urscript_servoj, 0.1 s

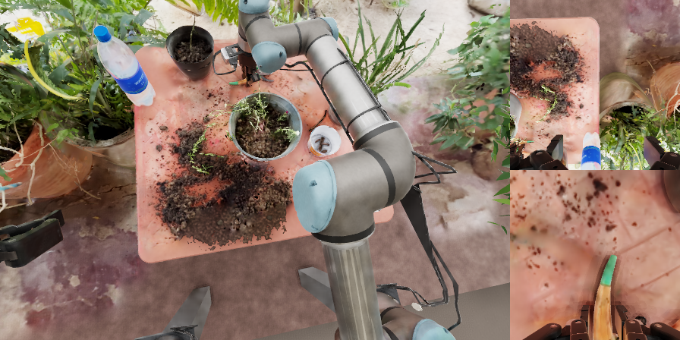R joints 98 -25 36 -100 -90 84, 839 -42 17, 0 1 -100, 97 25 0, 31. L joints 71 -125 112 -102 -81 -15, 376 360 413, 45 1 -89, 3 100 2, 87. Camera 315 77 773, 24 -12 -96, -16 -98 8
servoj([1.7178, -0.4403, 0.6216, -1.7515, -1.5684, 1.4746]) # right
rq_move(164) # right
servoj([1.2417, -2.1862, 1.9577, -1.7813, -1.4208, -0.2605]) # left
rq_move(2) # left

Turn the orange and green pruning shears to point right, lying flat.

rq_move(157) # right
